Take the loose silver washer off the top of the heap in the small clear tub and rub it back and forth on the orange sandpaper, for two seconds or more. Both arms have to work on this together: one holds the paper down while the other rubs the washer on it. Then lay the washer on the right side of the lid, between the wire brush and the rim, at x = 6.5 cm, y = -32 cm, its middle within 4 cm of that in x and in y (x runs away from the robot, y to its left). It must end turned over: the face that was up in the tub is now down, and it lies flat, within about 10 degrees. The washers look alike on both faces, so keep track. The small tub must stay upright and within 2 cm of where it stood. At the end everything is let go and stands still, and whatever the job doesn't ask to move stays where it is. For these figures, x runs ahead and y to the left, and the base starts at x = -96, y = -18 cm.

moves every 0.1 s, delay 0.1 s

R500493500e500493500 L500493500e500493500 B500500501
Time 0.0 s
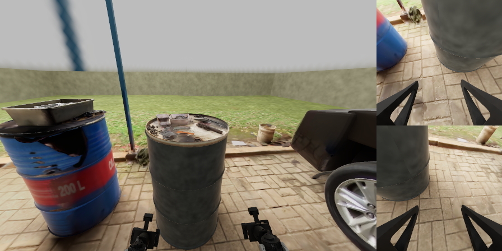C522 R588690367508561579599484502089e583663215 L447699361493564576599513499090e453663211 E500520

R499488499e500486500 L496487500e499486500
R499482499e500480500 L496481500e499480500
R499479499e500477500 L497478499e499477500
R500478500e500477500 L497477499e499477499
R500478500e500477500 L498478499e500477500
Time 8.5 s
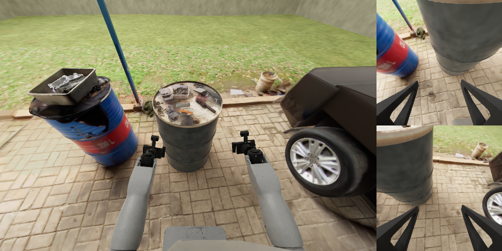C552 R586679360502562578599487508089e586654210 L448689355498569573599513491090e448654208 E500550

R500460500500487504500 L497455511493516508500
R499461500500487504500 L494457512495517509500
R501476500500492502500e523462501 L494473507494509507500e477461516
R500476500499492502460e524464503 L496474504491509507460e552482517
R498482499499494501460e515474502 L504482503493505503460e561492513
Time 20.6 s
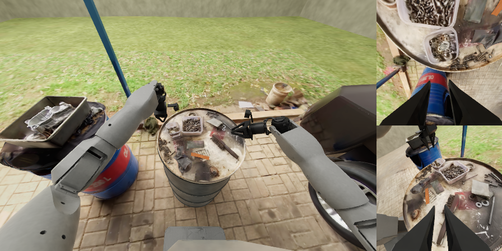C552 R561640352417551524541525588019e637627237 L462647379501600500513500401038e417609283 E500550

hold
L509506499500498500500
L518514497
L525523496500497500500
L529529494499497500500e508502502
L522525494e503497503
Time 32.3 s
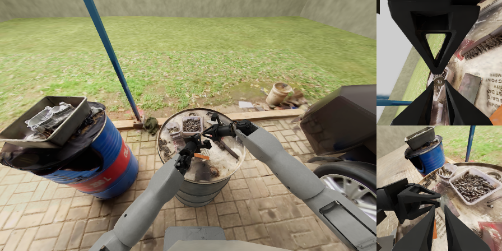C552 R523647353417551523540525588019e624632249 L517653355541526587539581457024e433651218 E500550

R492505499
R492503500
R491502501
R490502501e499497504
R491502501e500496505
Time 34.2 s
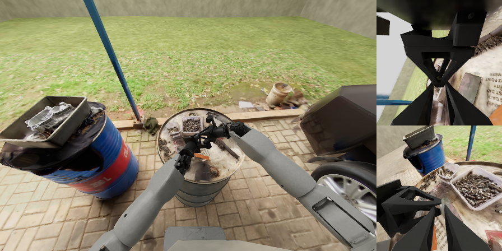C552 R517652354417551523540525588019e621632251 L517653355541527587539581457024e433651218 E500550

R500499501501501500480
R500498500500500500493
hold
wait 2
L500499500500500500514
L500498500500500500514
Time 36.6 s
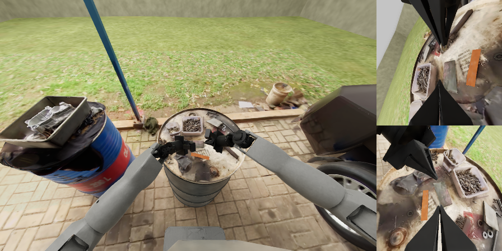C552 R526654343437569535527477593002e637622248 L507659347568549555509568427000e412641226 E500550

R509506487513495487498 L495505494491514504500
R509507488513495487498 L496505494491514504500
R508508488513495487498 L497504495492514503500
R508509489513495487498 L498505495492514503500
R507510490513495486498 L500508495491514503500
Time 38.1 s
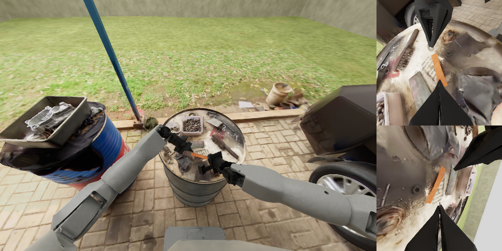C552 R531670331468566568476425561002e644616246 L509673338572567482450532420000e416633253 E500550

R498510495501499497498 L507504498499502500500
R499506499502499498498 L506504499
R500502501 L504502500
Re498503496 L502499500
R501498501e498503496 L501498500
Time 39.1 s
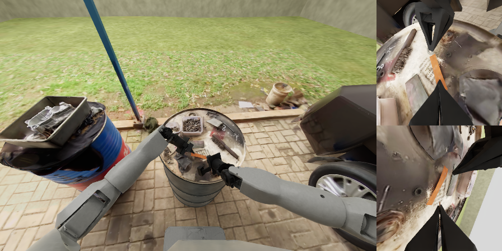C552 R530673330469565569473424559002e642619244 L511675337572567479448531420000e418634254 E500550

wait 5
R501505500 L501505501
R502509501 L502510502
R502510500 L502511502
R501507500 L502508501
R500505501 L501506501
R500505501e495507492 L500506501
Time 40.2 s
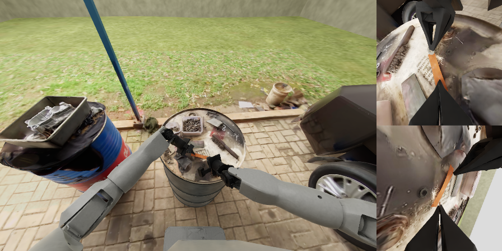C552 R531677331469566569473425560002e642620243 L512679337572567479448531421000e419635254 E500550

R499503501e495507491 L500504500
R499505497 L500505500
R499507496 L500506500
R500505500 L500507499
R501504500 L499506499
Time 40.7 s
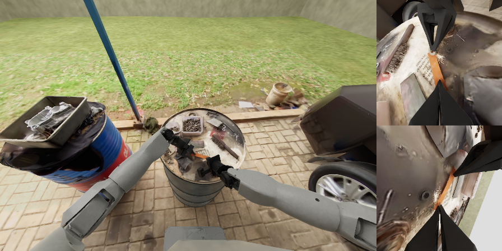C552 R531679331469564570473423558002e640622241 L512681338572566480448533421000e420635255 E500550

R501503499 L498505498
R502503498 L498505498
R502503498 L498505498
R502503498 L498505498
R502503498 L498504498
R502502498 L499504498
R501502498 L498504498
R501502498 L498504498
R501502498 L498504498
R501502498 L498504498
R501501498 L498504498
R501501499 L498504498
L499504498
L499504498
L498504498
L499504498
R496500500 L498503498
R491499502 L498504498
R487499502 L499504498
R485499502 L498504498
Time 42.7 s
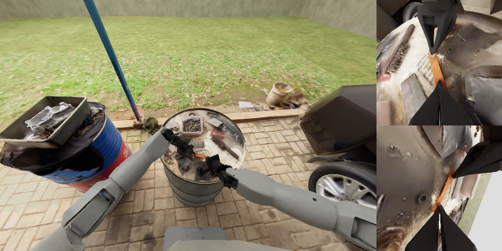C552 R529679332469564571473423558002e638624242 L512681339573566480448533421000e420635255 E500550

R485499501 L499504498
R484499501e486510500 L498503498
R484499501e485512499 L498504498
R483499500 L498504498
R483500500 L498504498
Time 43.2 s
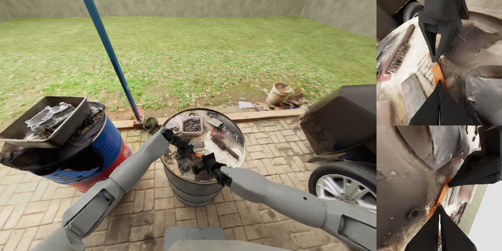C552 R523679334470564571473423558002e633627243 L512681339573566480448533421000e420635255 E500550

R484500501 L498504498
R495500498 L498503498
R506500495e503502489 L498504498
R512499493e507500484 L498504498
R517500492 L498503498
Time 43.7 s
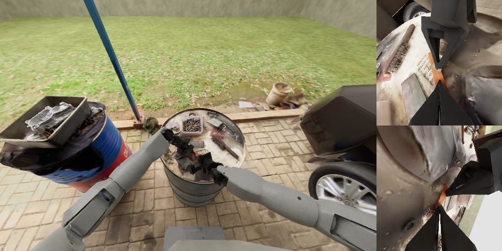C552 R520679334468564570474423558002e630630243 L512681339573566480448533421000e421635255 E500550

R519500494 L498504498
R521500496 L498504498
R521499496 L498504498
R521499496 L498503498
R510499499e503499492 L498503498
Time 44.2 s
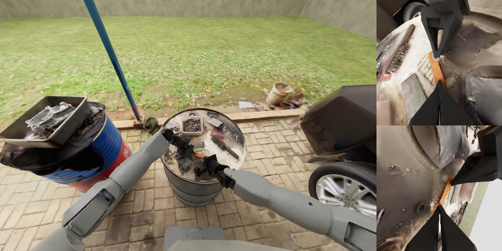C552 R526679332467564570473423558002e635628238 L512681339573566480448533421000e421635255 E500550

R499498502e494505496 L498504498
R490499502 L498504498
R487499503 L497504498
R485499503 L498504498
R485499503 L498504498
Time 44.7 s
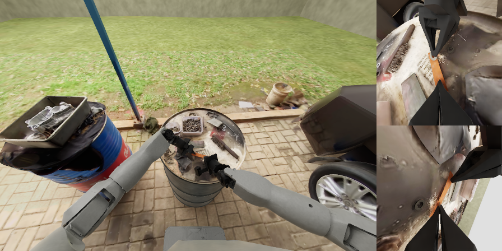C552 R527679333469564571473423558002e634630237 L512681339573566480448533421000e421635255 E500550

R485499502 L497504498
R485499501e485509501 L498504498
R485499502e485510500 L498503498
R484500501 L498503498
R494500498 L498504498
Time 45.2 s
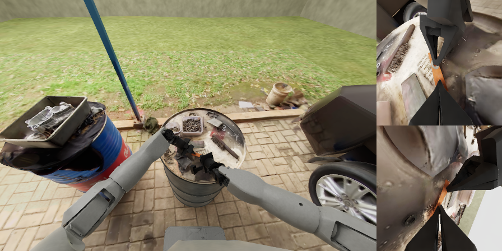C552 R521679335470564571473423558002e629633238 L512681339573566480448533421000e421635255 E500550

R506500495 L497504498
R513500494 L497504498
R518499494 L498503498
R520499495e512495487 L498504498
R521499496e511495486 L498504498
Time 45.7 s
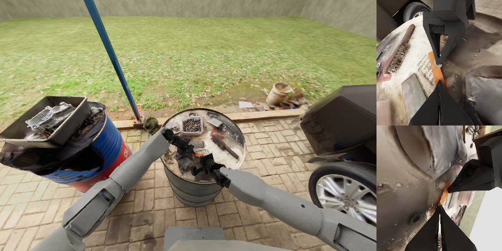C552 R522679333467564570473423558002e630633236 L512681339573566480448533421000e421635255 E500550

R520500495 L498503498
R519500495 L497503498
R509499499 L498503498
R499498502 L498504498
R492498503 L498504498
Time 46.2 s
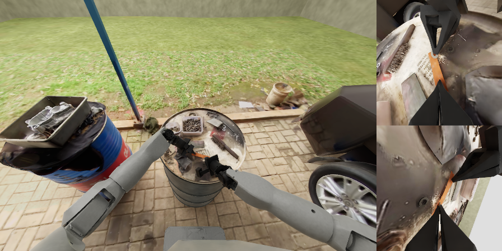C552 R528679331467564570473423558002e634631232 L512681339573566480448533421000e421635255 E500550

R489499505 L497503498
R487499505 L497503498
R486499504 L498504498
R486499503 L498503498
R486499502e486508502 L497504498
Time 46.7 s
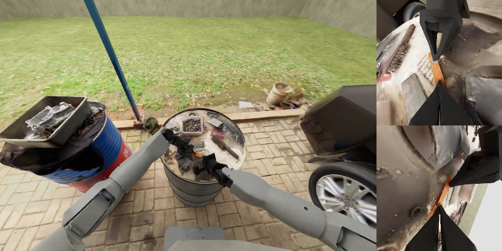C552 R524679334469564571473423558002e630633234 L512681339573566480448533421000e421635255 E500550

R485499502e485508501 L498504498
R484500501 L497503498
R495500498 L497504498
R507500496 L497504498
R513499495 L498503498
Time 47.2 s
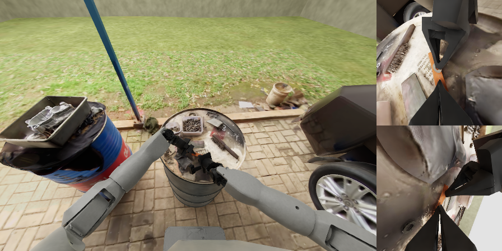C552 R519679335469564570474423558002e626636235 L512681339573566480448533421000e421635255 E500550

R518499494 L498504498
R520500496 L497504498
R521500496 L497503498
R521500496 L497504498
R522500496e512493489 L497504498
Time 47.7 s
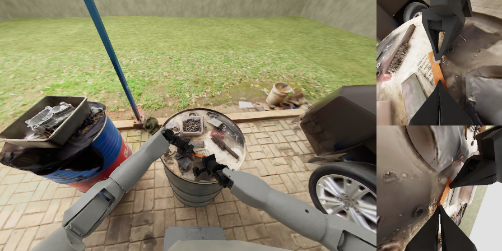C552 R525679332467564570474423558002e631634232 L512681339573566480448533421000e421635255 E500550

R515492498e509494493 L498497499
R508485499 L497492501
R509473499 L493481500
R513461501 L489470500
R510466505504500500498 L491476501
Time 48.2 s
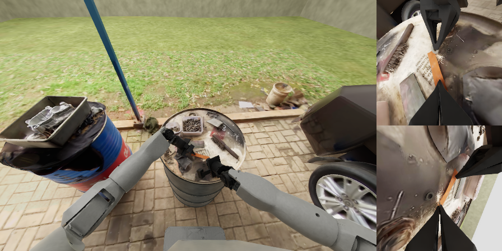C552 R530679328469568567472426562002e635631229 L512680338571567479448531421000e420635255 E500550

R505477510505501500498 L495486503
R500485509504501501498 L499492502
R495485507504500502498 L501493501
R496485508504500501498 L500494501
R497484508504500501498 L500495501
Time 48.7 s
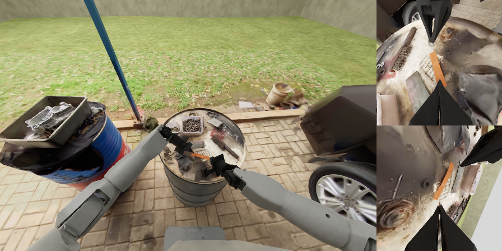C552 R535674328470568567472427562002e639628229 L509675338571567479448531421000e417634255 E500550

R497488506503500501498 L500496501
R498492504 L500497501
R499495502 L500497501
R500496501
R500497501
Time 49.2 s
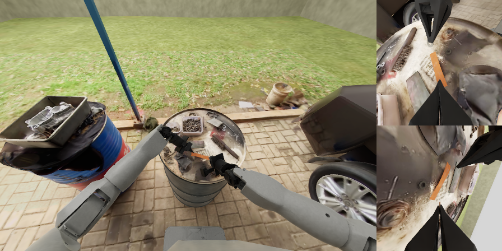C552 R534672329470567568472426561002e638628229 L509675338572567479448531421000e417633255 E500550

R500498501
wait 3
R506490506500496500498 L499493499500500500540
R511482512499493500498 L498487499500500500540
R520481522500493499498 L495485498500500500531
R529486529500494498498 L491486500500500501511
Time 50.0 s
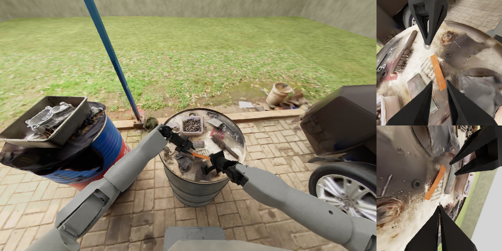C552 R534667332464566566470425559002e640626231 L510672337572566479447531421034e417633255 E500550

R526493524499495498498 L491489499
R526496524499496498498 L491490499
R526497525499495499498 L491490498
R525498525499496499498 L491492498
R528499527500497499498 L489492497
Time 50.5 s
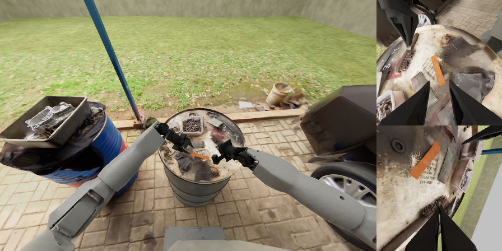C552 R545665344459568561462426556002e645619236 L506667337571567479447531421040e413631254 E500550

R526500527499496500498 L488492496
R525501524499496499498 L488493496
R526502526500496499498 L486495495
R526504527499496499498 L486494494
R525505525499497499498 L486494494
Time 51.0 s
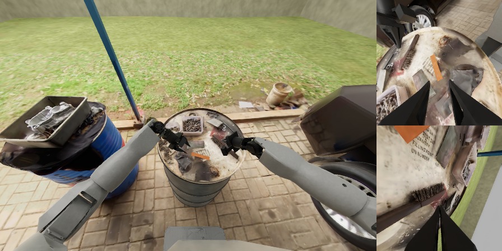C552 R557666357455568558457427553002e647615240 L501662336571567479447531421040e409629253 E500550

R524507525499496500498 L485494494
R522511524499495500498 L486494494e484490495
R521513523499495499498 L487495495e484489496
R511506514 L490498498
R504509507500497500498 L496498500
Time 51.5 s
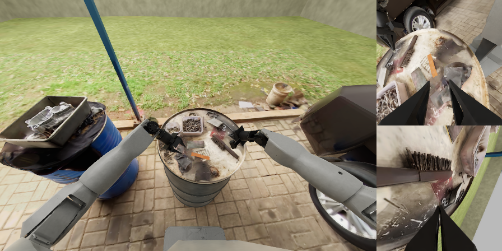C552 R570671369453570554453428551002e646614245 L494660333571567479447531421040e403627250 E500550

R501513504500496500498
R505517504498496500498
R504511503499497500498
R502506503
R499506500
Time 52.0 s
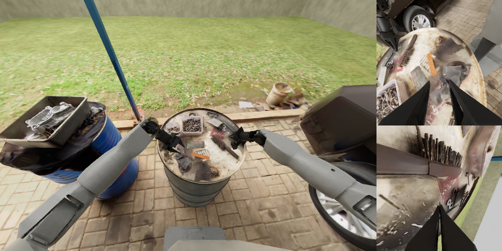C552 R571677371450570551450429549002e644615247 L494660333571567479447531421040e402626250 E500550

R498507499
R498508499
R499509498
R499508498 Le496494502
R499506498 Le496494502
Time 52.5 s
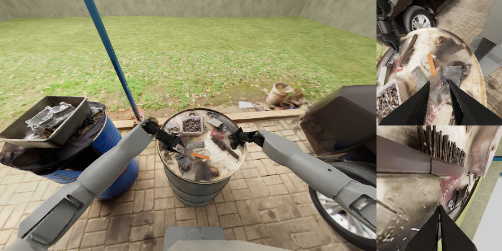C552 R571679372450570551450428548002e643616248 L494660333571567479447531421040e402626250 E500550

R499503498 L498498501
R500502498 L497498502
R500502498
R500502498
R500502498
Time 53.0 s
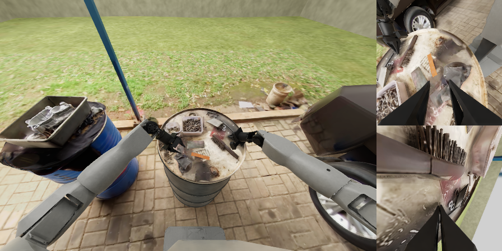C552 R571680372449569552450428548002e643616248 L495660333571567479447531421040e401625251 E500550

R500501498
R500501498
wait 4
R500500499499500500514
R500500499499500500510
R500500499500500500507
R499497501
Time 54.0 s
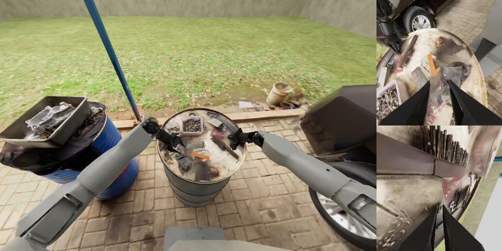C552 R571681372449570551450428548012e643616248 L494659333571567479447531421040e401625251 E500550

R499497501
R500498501
R504497496
R508496492
R512492488
R516487488
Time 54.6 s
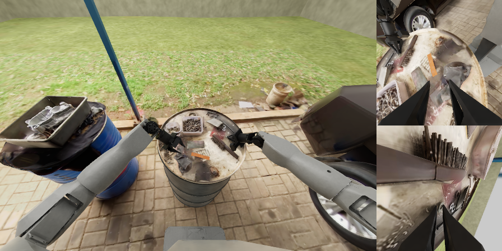C552 R570680369448569551450428548012e644616246 L494659333571567479447531421040e401625251 E500550

R518474491500501499528
R516462494500501499528
R512452497501500500516
R510446499
R507464502
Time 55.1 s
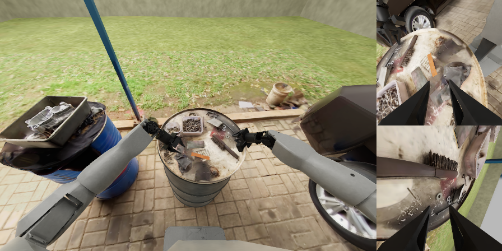C552 R575668363448570549450429549039e651609242 L494659333571567479447531421040e401625251 E500550

R505483503
R505495503
hold
R501497501
R501496502
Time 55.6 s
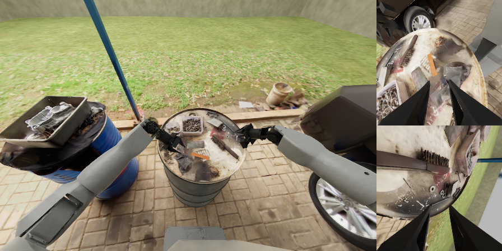C552 R578661364449570550449428548039e654605241 L494659333571567479447531421040e401625251 E500550

R501496502
R501497501
R501497501
R501498501
hold
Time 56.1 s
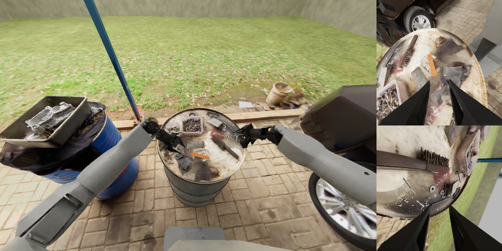C552 R578661364449570550449428548039e654605241 L494659333571567479447531421040e401625251 E500550

hold
hold
hold
hold
hold
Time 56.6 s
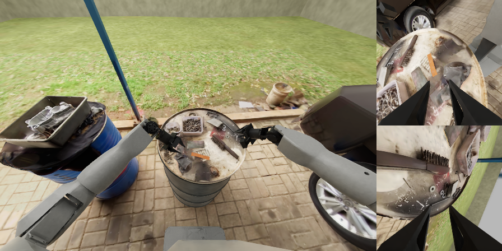C552 R578661364449570550449428548039e654605241 L494659333571567479447531421040e401625251 E500550

hold
hold
hold
hold
hold
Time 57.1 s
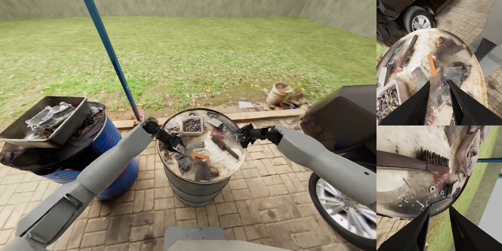C552 R578661364449570550449428548039e654605241 L494659333571567479447531421040e401625251 E500550

done
